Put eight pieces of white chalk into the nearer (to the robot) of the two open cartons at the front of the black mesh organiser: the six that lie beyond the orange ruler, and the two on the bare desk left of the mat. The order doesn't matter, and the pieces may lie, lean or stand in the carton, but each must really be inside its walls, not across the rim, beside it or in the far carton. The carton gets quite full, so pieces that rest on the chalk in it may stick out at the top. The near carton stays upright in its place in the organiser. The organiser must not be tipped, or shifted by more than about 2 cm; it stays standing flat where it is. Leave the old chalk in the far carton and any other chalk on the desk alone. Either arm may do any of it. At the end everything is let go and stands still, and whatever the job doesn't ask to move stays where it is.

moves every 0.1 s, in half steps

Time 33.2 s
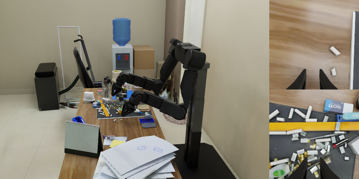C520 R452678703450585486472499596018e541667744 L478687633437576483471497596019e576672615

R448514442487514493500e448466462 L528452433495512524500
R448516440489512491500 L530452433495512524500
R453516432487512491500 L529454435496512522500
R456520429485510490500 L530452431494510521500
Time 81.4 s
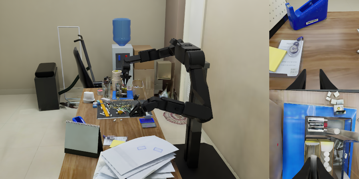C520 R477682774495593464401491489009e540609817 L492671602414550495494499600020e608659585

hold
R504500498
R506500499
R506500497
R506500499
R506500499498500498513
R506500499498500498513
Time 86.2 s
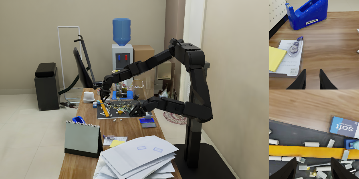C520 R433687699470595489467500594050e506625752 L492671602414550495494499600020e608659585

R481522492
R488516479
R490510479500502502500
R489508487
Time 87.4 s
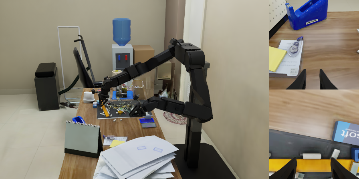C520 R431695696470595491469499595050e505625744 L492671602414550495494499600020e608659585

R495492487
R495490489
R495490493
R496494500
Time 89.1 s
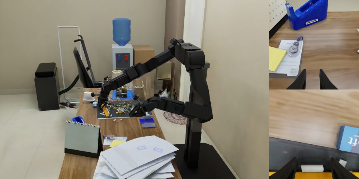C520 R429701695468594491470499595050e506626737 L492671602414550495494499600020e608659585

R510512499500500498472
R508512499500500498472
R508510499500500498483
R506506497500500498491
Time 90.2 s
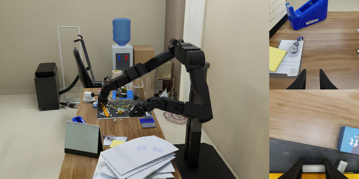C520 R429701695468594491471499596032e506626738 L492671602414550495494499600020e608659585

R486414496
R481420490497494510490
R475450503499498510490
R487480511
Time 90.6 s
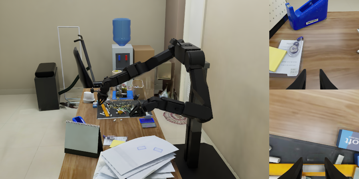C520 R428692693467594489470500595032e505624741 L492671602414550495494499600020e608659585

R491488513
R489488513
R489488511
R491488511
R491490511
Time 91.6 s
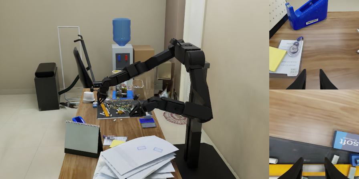C520 R427690695466593490471499596032e505624744 L492671602414550495494499600020e608659585

R534464534500504500490
R547462545
R560482539496498498490
R563484529496498498490
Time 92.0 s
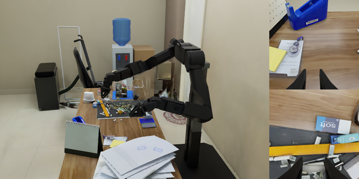C520 R434682705465593492475498597032e507625760 L492671602414550495494499600020e608659585

R541488513
R540490519498498500490
R548494536498502498490
R556496555498502498490
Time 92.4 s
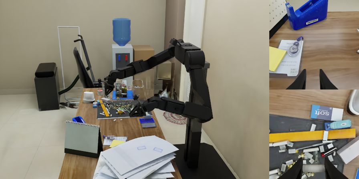C520 R442677712464593492476499597032e510626770 L492671602414550495494499600020e608659585

R540502541
R541500533498502498490
R548498536
R557498551498502498490
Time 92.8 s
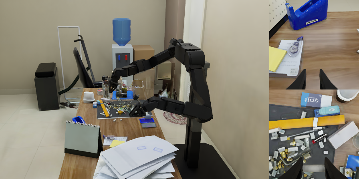C520 R449675720464593493478499598032e515627780 L492671602414550495494499600020e608659585

R539504547
R538502536
R546498537498502498490
R556498555
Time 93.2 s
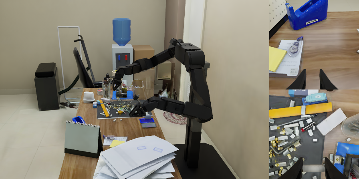C520 R454674728464593493480499598032e520626789 L492671602414550495494499600020e608659585

R539502545498504498490e527486547
R540502537e525482543
R550500538500500496490
R554492554500502496490
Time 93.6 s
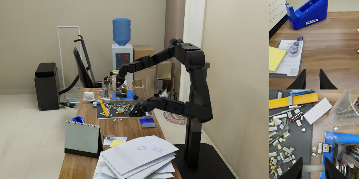C520 R462671740463593495484499599032e527623800 L492671602414550495494499600020e608659585

R542504539
R542508537499502494490
R544502543496504496490
R549500564498506496490
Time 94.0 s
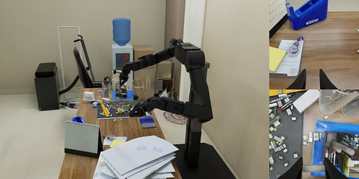C520 R469670749464593496485499599032e533620808 L492671602414550495494499600020e608659585

R535504548498506496490
R526506541
R523508551496502496490e536478534
R526510577501506494490e548470541
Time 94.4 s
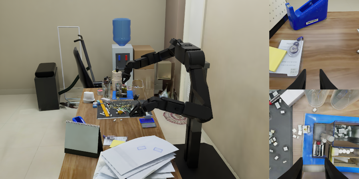C520 R473669757465593494487501599032e540617815 L492671602414550495494499600020e608659585

R517508562502506496490
R513518550498506496490
R508526555497504494490
R508528577501508494490
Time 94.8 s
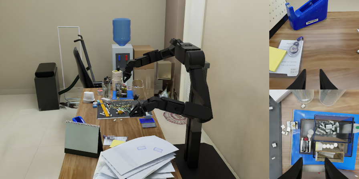C520 R474670769464593495488501599032e547612820 L492671602414550495494499600020e608659585

R502522573503512494490
R504536537501508494490
R505546511
R509554507499502494490
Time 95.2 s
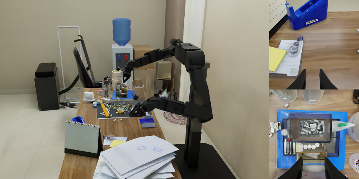C520 R473673777464593498491499600032e550611822 L492671602414550495494499600020e608659585

R508548505499502494490
R508544501497502494490
R507540495497502494490
R509540493497502494490
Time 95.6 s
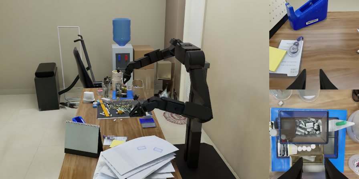C520 R473677779463593499492498600032e551612822 L492671602414550495494499600020e608659585

R507538491496500496490
R511540493497500494490
R509540495497502494490
R509534493497502494490
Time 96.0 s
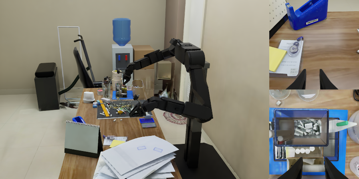C520 R473679779463593499492498600032e551613822 L492671602414550495494499600020e608659585

R509528489497500492490
R509524489497500494490
R507522489496502496490
R509522489497500494490
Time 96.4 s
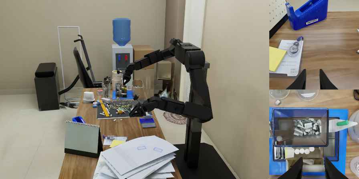C520 R473680779463593498492499600032e551613822 L492671602414550495494499600020e608659585

R509524489497500494490
R507518493
R506512497
R502506500
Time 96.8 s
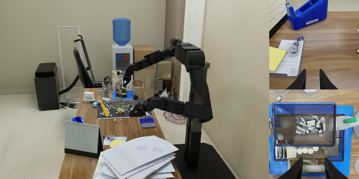C520 R474682778465594497492500600032e550615821 L492671602414550495494499600020e608659585

hold
hold
hold
hold
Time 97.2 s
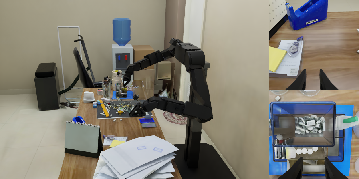C520 R474682778465594498493500600032e550615821 L492671602414550495494499600020e608659585

R500500498500500500514
R500500500500500500513
R500500500500500500510
hold
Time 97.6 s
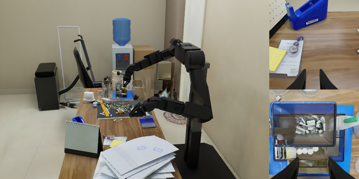C520 R474682778465594497492500600043e550615821 L492671602414550495494499600020e608659585

hold
hold
R496494500
R490488499
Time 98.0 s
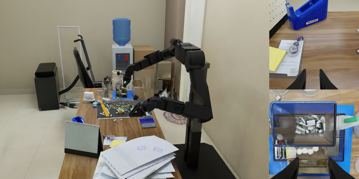C520 R474683778466594497492500600043e550615821 L492671602414550495494499600020e608659585

R488458497
R487430494
R485422468497492510500
R494434441496484514500
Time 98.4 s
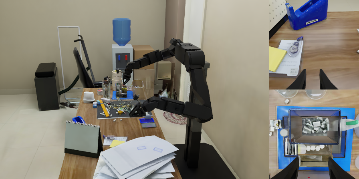C520 R474676774467594495491501600043e549613821 L492671602414550495494499600020e608659585

R498448441497484512500
R495460433496482514500
R490472422496480514500
R494482409495478511500
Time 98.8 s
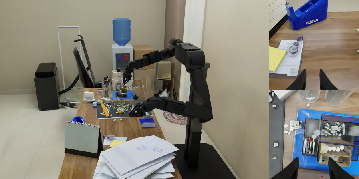C520 R475672762464593490480503598043e546615819 L492671602414550495494499600020e608659585

R495482439497486510500e484522482
R486484446497486510507e484524482
R479488439497484512507
R478496423495482511505
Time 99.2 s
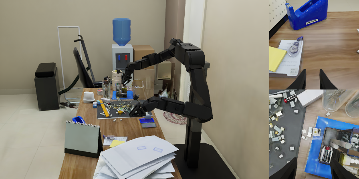C520 R473672749461590483469505595049e542620815 L492671602414550495494499600020e608659585

R483494452497490508500
R474494461499490508500
R461490453499488512500
R455494433497484512500
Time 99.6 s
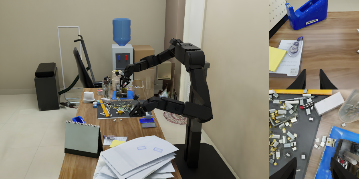C520 R470673738460588477460506592050e537624809 L492671602414550495494499600020e608659585

R471494457497490508500
R468494466499492508500
R460494457499488510500
R455494437499486512500
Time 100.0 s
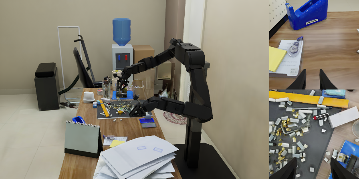C520 R465674728459586471452506587050e532627803 L492671602414550495494499600020e608659585

R469492454499492508500e477516467
R470494462499492508500e481514470
R460494457497488510500
R456498439495486510500
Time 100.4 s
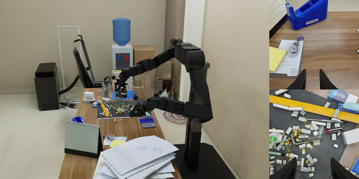C520 R462676719459585466444506583050e528630797 L492671602414550495494499600020e608659585

R462488462497494510500
R464490466499492510500
R463496456501488510500
R454498439499486510500
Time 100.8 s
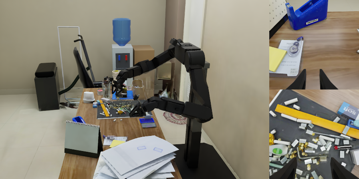C520 R456677707459582459436506577050e523631789 L492671602414550495494499600020e608659585

R469492454499490508500
R466494466499494508500
R458496459499490512500
R452496440499486512500
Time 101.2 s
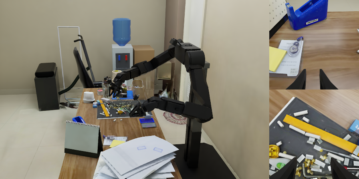C520 R452678696460579453429506570050e518632781 L492671602414550495494499600020e608659585

R469492456499490508500
R466494464501494508500e482500460
R460498459501490510500e479498453
R452496438495488510500
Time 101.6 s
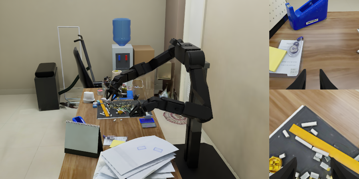C520 R448680685461576448423504563050e514632772 L492671602414550495494499600020e608659585

R464484458497492508500
R461494472501494508500
R460508463501490510500
R457514453501492508500
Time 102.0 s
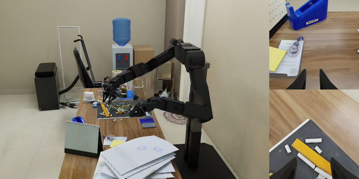C520 R444681678462573444419503558050e511631764 L492671602414550495494499600020e608659585

R470500459501492506500
R473510485
R473518503504502504500
R477524504
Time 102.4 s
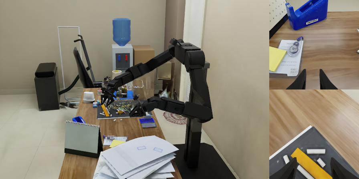C520 R441686671463572442417502555050e508630754 L492671602414550495494499600020e608659585

R487516494
R489512493
R488508497502498504500
R488508501
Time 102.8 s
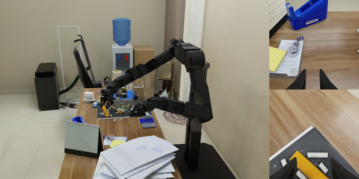C520 R440689669464572441416502554050e508630751 L492671602414550495494499600020e608659585

R486508500
R488506499
R488502497
R490496501
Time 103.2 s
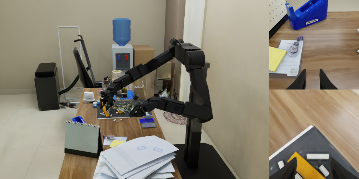C520 R440692668464572441416502554050e508631748 L492671602414550495494499600020e608659585

R490494503
R490490503
R490490503
R490490503
R490490503
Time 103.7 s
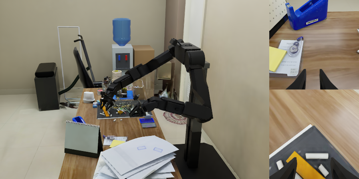C520 R439693668463572442416501554050e508631748 L492671602414550495494499600020e608659585

R492488501
R494490499
R496494500
hold
